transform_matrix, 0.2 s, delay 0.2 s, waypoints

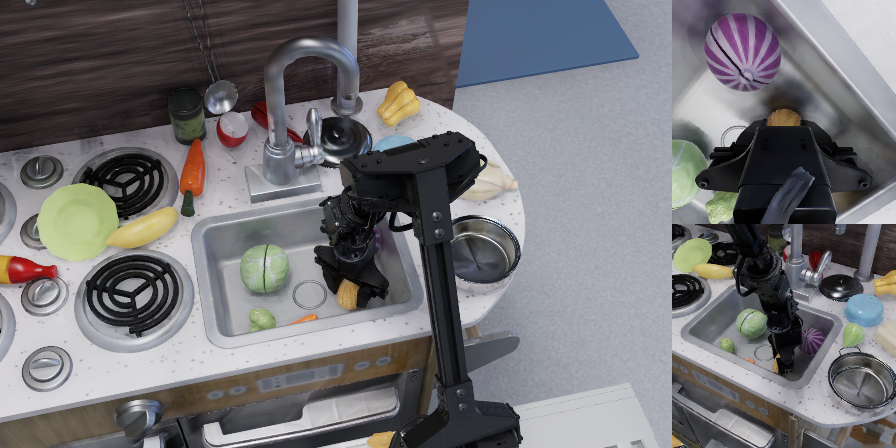R 301 30 -41, 5 -3 -100, -70 -71 -1, 30. Camera -253 166 862, 58 -12 -80, -21 -98 0
matrix: 0.712 -0.700 0.047 0.301 -0.700 -0.714 -0.035 0.030 0.058 -0.008 -0.998 -0.041; gripper: 0.030

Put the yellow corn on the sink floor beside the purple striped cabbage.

matrix: 0.708 -0.705 0.048 0.302 -0.704 -0.709 -0.038 0.028 0.061 -0.008 -0.998 -0.040; gripper: 0.024
